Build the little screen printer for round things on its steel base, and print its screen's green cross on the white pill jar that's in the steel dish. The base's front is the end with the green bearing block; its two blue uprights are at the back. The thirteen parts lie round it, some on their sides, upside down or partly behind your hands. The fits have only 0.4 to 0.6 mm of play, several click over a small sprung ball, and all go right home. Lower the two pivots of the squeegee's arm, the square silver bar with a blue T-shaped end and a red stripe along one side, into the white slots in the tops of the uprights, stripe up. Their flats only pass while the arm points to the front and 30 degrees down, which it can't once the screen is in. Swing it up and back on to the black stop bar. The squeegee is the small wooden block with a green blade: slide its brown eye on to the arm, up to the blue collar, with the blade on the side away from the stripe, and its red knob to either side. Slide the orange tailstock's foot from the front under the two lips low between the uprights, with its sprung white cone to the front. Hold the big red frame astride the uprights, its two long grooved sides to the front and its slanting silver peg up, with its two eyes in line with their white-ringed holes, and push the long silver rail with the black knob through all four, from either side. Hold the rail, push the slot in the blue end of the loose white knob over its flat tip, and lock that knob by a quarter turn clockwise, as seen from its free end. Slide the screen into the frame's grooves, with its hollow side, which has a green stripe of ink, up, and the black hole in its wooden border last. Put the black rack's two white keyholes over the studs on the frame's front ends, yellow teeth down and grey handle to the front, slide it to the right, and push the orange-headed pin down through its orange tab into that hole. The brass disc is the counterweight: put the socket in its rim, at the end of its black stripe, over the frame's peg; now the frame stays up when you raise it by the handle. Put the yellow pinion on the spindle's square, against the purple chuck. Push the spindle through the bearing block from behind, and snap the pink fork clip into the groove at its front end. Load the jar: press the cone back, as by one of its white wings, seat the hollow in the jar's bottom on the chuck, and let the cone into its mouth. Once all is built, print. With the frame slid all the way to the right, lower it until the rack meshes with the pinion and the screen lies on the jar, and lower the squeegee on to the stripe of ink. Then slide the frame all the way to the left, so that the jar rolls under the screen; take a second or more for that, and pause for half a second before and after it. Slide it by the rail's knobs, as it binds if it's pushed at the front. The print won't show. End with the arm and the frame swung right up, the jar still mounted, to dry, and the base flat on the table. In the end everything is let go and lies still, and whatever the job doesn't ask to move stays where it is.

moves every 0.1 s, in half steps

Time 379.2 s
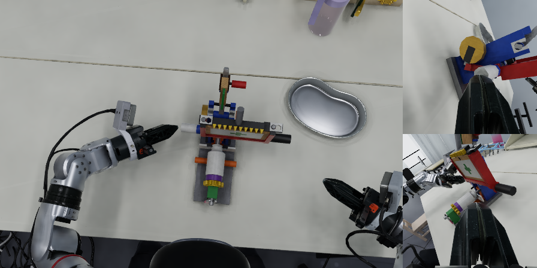C573 R555694289417502556550550571000e575686224 L487711319587524543541417463000e435693259

R481466515504492492500 L463488486512502499500
R463456528507488488500 L447476475522504499500
R452456536509486486500 L440464469528504499500
R450464537507486486500 L444464467528504499500
R448472537503486486514 L446458465530506498500
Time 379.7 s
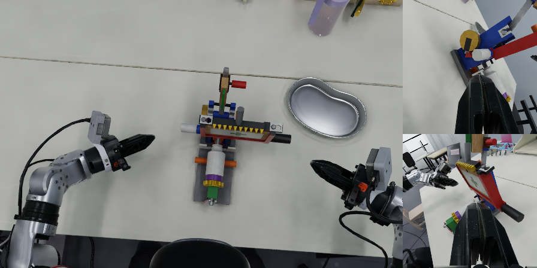C573 R547685296413508549547540578002e577683231 L475708312588519544541423451000e428689251

R446476539503488488510 L444456461532504498500
R446480537503488488506 L446458463530504500500
R446482539503488486510 L446456463532504498500
R446484539503488486510 L446456465532504500500
R452488536501490486505 L448460467530504500500
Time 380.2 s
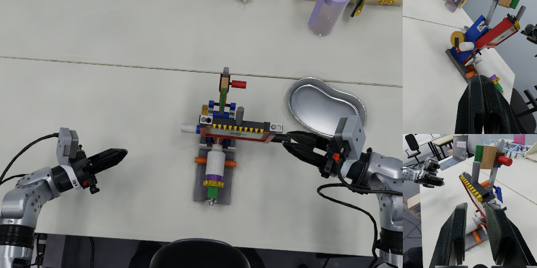C573 R534679305409514540542531585019e577680244 L463701303590510543538434435000e422684241

R471498525499494490500 L465468480522502501500
R475502521499494490511 L473476485520500501500
R475500521502496492511 L475482487516500501500
R473498521504494492506 L477484487516500501500
R477500517502496492500 L477488489514500501500
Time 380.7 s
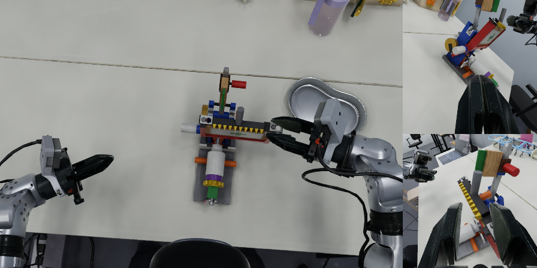C573 R528678309408519535540528587029e575679251 L459696299591504542537443426000e421682237

R483498515502496494500 L480492491510500501500
R485496513502498494500 L482494493508500502500
R485496513504498496500 L484494493508498502500
R485496513504498496500 L484494495508498502500
R485494513504496496500 L484494495508498502500
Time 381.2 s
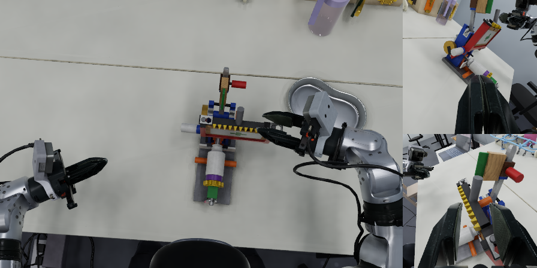C573 R525678311408522533538527588029e574678255 L456695298591502541536448422000e421682236

R489494511504498496500 L486496497
R494496506 L490498497
R496496504 L492500498
R498494504 L494500498
R498494504 L494500500
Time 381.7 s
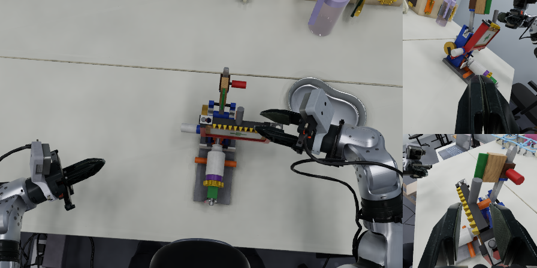C573 R524678312408523533538526589029e573678256 L456694297591501541536449422000e421682235

R498494504 L494500500
R498494504 L494500500
R498496502 L496502500
hold
hold
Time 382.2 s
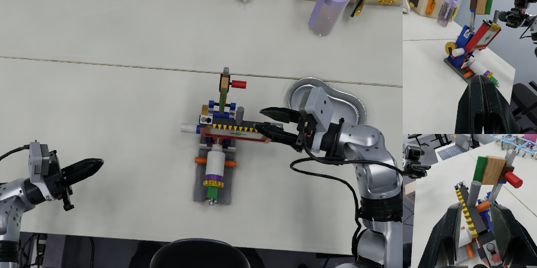C573 R524677313408523533538525589029e572678257 L455694297591502542537450422000e421682235

hold
R484504505
R471508512
R461512514
R459514514
R467514512
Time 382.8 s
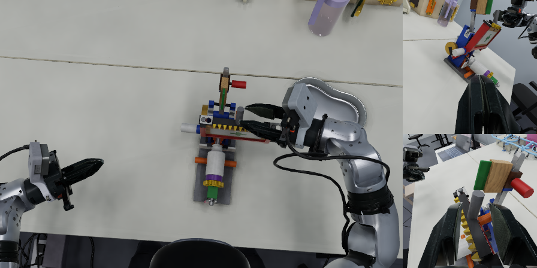C573 R517679315408522533538525589029e570680260 L455694297591502542537450422000e421682235

R474510509
R486506499506500496495
R493504488512500493495
R497504474521498489494
R498502468527498487494
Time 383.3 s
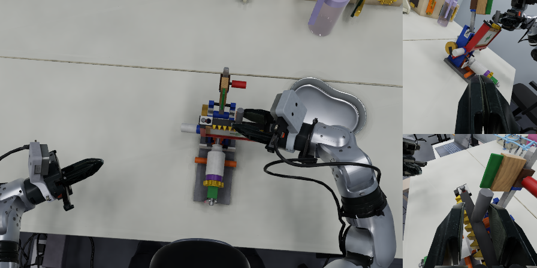C573 R514682313409525534539518591022e570682259 L455694297591502542537450422000e421682235

R494502456535496484494
R491504450539494482494
R491508448543494480495
R491510450545494480500
R492514452545496480500
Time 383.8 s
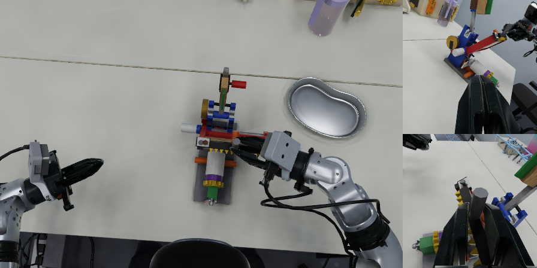C573 R513686302412528538536487592015e574685248 L455694297591502542537450422000e421682235

R492518454545496480500
R492522458545494480500
R494526460545494480500
R494532462545494480500
R492538462543494480500
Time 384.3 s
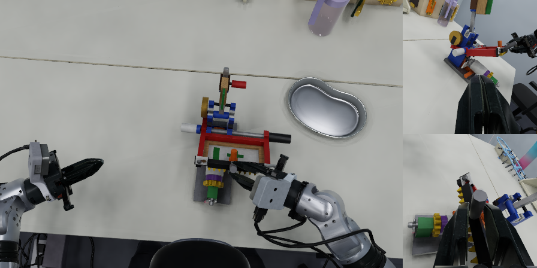C573 R512692294415528545529455584015e575687236 L455694297591502542537450422000e421682235

R492540466543492480500
R492544468541492480500
R493546472539492480500
R493544476533494482500
R493536480525494487500
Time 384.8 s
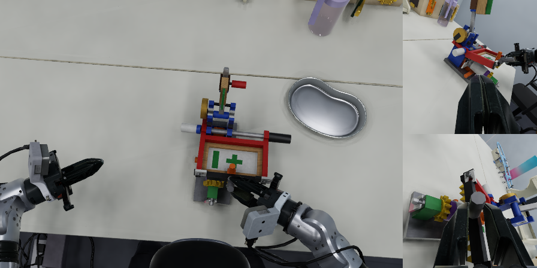C573 R512701289418527550518428568015e574690228 L455694297591502542537450422000e421682235

R495532482519496489500
R495528486516496491500
R495526486514498493500
R495518488508498498500
R495518488508498498500
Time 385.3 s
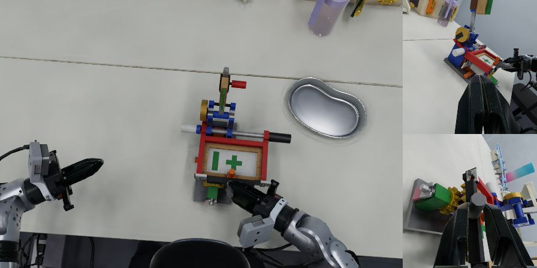C573 R512706288419526553512419558015e573691226 L455694297591502542537450422000e421682235

R495518488508496498500
R495518488506498498500
R495516488504498498500
R495512488502498498500
R495510488
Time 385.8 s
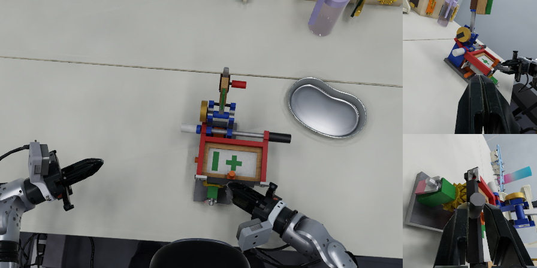C573 R512708288420526554508415553015e572692225 L455694297591502542537450422000e421682235

R493506488
R493506488
R493504488
R495504488
R496502492
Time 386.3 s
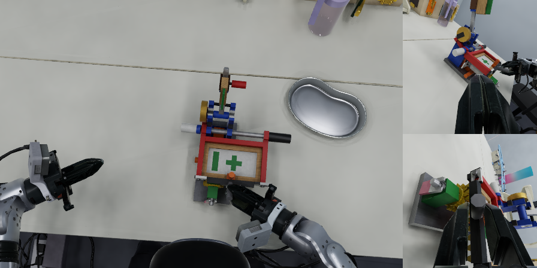C573 R512709287419526553508416553015e572692225 L455694297591502542537450422000e421682235

R496500494
R498500496
hold
hold
hold
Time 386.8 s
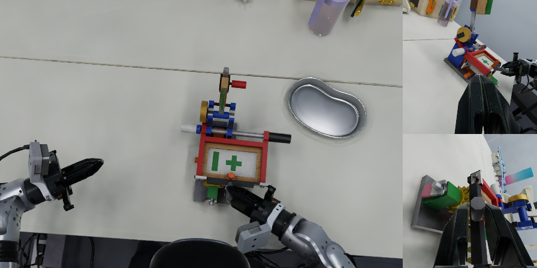C573 R511709286419526553508416554015e572692225 L455694297591502542537450422000e421682235

hold
R500500500500500502512
R500500498500500502512
R502498498500502500507
R504496496
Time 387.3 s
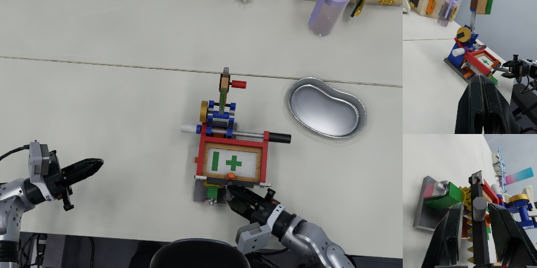C573 R511709286419526553509416554026e572691224 L455694297591502542537450422000e421682235

R506492496
R510490497
R516480493
R523472487
R527464483
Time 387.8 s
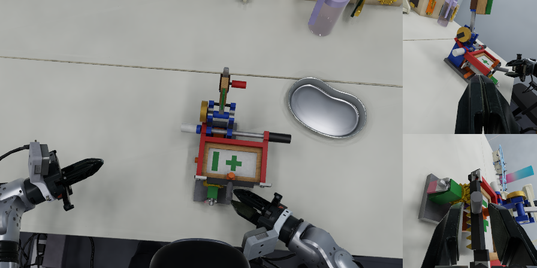C573 R515707283420527553508417555026e574687222 L455694297591502542537450422000e421682235

R527462485
R529444519494498502500
R535426554486498503500
R530430575484500503500
R526446577484504505500
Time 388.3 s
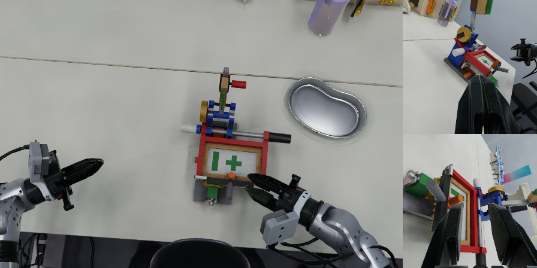C573 R520695290418530549507420560026e579679228 L455694297591502542537450422000e421682235

R520460573484504503500
R520468573482504501500
R520470575482504501500
R520472573482504501500
R518472575482504501500
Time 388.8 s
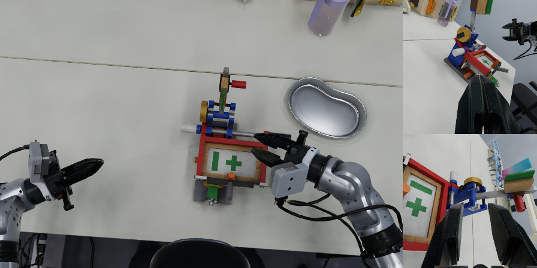C573 R522686306417534545507427567026e578678244 L455694297591502542537450422000e421682235

R518472575484504501500
R518472571486504501500
R517482551490504501500
R512484543490504501500
R506484540492502500500
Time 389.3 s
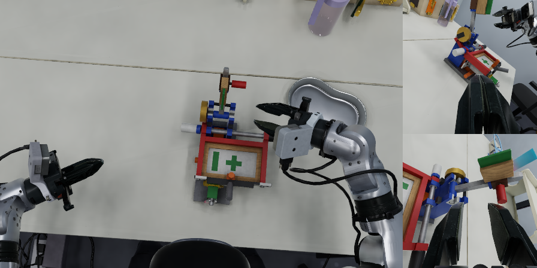C573 R523682318417538541507433574026e573678256 L455694297591502542537450422000e421682235

R502480540494502500500
R506484536
R508486530498504500500
R505484526
R503482524500502500500
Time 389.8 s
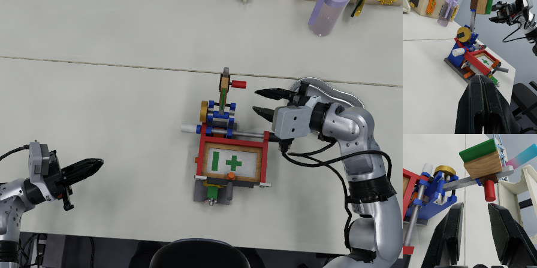C573 R523682323417539539507438578026e569677262 L455694297591502542537450422000e421682235

R503480522
R503480522500502498500
R503482520
R503482514
R504484510
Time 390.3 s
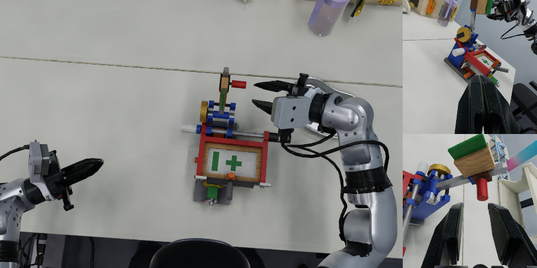C573 R523681326417541538507439579026e567676265 L455694297591502542537450422000e421682235

R502482506
R502482506
R502482506
R502482506
R502484506
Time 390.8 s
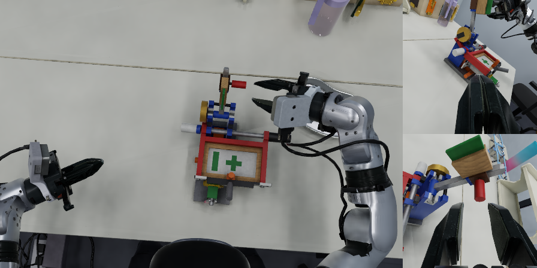C573 R523680326417541539507439579026e567676265 L455694297591502542537450422000e421682235

R502490504
R502494502
hold
hold
R488506507
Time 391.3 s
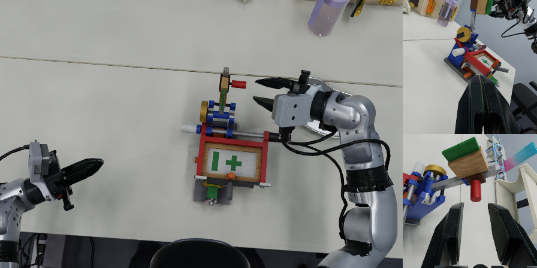C573 R523679327417540540507438578026e567675266 L455694297591502542537450422000e421682235

R477512513
R469516520
R467522520500500500500
R475518517
R481516511
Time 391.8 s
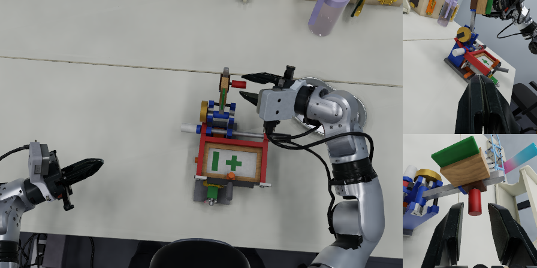C573 R517682331417539540508438578026e563677269 L455694297591502542537450422000e421682235

R486510507
R486508505
R488506505
R490504503
R494504500
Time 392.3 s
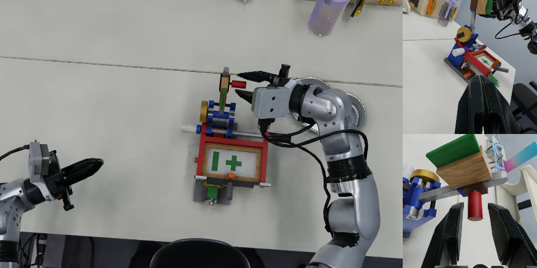C573 R515683332417539540508437578026e562677270 L455694297591502542537450422000e421682235

R494502498
R494502498500498500495
R494502498500498500495
R496502498500498500494
R498500500500500500494
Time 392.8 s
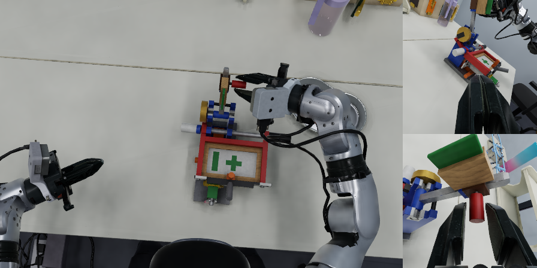C573 R515683331417540540508437578019e562677270 L455694297591502542537450422000e421682235

R498500500500500500494
R500500500500500500494
R500500500500500500494
R500500500500500500494
R500500500500500500495
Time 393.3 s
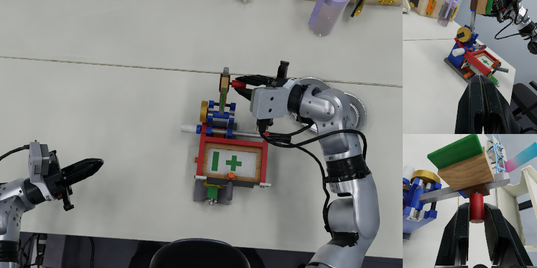C573 R515683332417540540508437578014e562677270 L455694297591502542537450422000e421682235

R500500500500500500495
R498496492500500500507
R497492482
R496490464
R496488452
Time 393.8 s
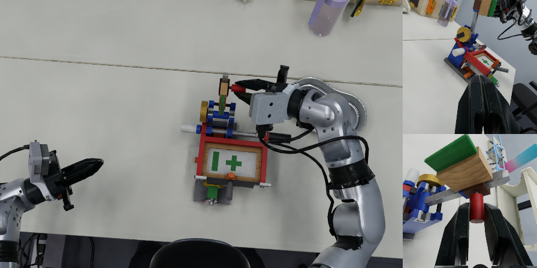C573 R514682328418540541507437577014e565677267 L455694297591502542537450422000e421682235

R491494438
R490500430
R490512426
R490522428
R493534434
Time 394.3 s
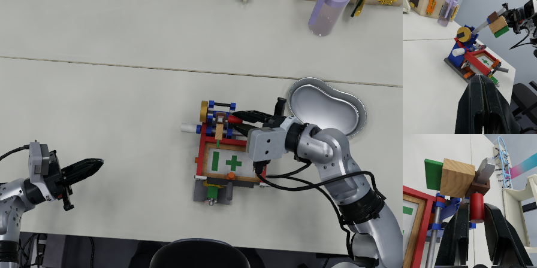C573 R512684313417539540507437577014e572680257 L455694297591502542537450422000e421682235

R493542440
R496550454
R496548466
R499536478
R499534486
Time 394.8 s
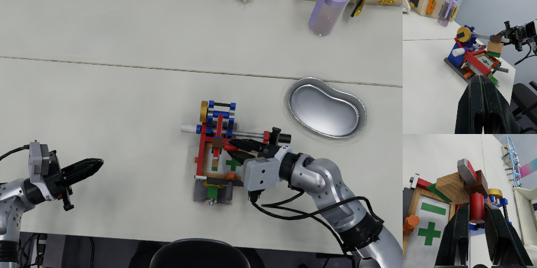C573 R511693304417539540508438578014e574683249 L455694297591502542537450422000e421682235

R499532490
R500530492
R502524494
R502520496
R502520498
